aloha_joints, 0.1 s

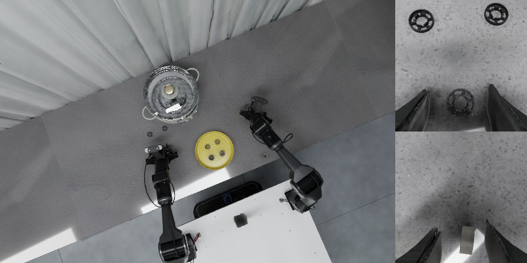R joints 11 115 -96 -21 62 66, 464 -250 35, 31 -25 -92, -64 -77 -1, 36. L joints -10 109 -75 -6 26 3, 475 217 13, 56 -9 -82, -17 -99 -1, 49. Camera 416 59 1185, 6 -3 -100, -39 -92 0
[-0.173, 1.900, -1.312, -0.107, 0.447, 0.051, 0.49, 0.194, 2.009, -1.676, -0.371, 1.079, 1.152, 0.36]

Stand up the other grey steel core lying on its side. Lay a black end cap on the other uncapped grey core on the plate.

[-0.171, 1.900, -1.311, -0.114, 0.446, 0.057, 0.50, 0.188, 2.016, -1.669, -0.373, 1.072, 1.152, 0.37]
